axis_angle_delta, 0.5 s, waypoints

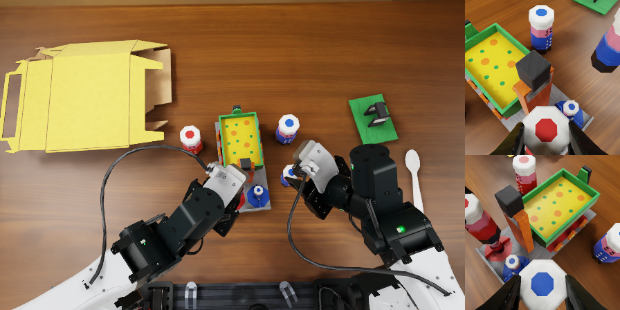R 226 -101 185, 48 59 -64, 77 -63 0, 31. L 208 21 161, 61 -51 -61, -63 -77 1, 31. Camera 28 21 917, 31 0 -95, -1 -100 0

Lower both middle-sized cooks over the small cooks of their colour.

right position: 0.0 0.0 0.2; rotation: -0.04 -0.98 0.17 0.6; gripper: 2.0
left position: -0.2 0.2 -0.4; rotation: 0.32 0.95 0.05 1.6; gripper: 2.3
